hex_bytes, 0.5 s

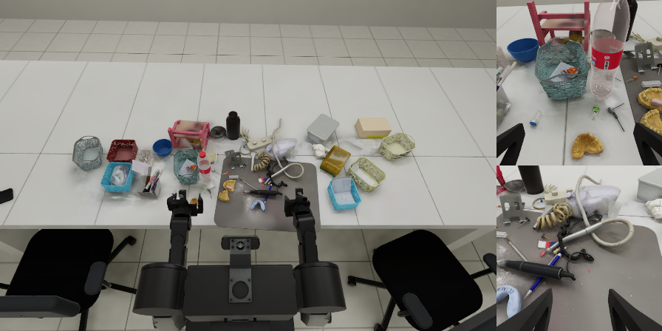R 222 1082 587, -14 45 88, 99 2 15, 50. L -234 1071 581, -1 35 94, 100 3 0, 99. Camera 1212, 2 82 57, 100 -3 0

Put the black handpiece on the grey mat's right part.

7DF6EE920B605E85CE86D800800800800800800028
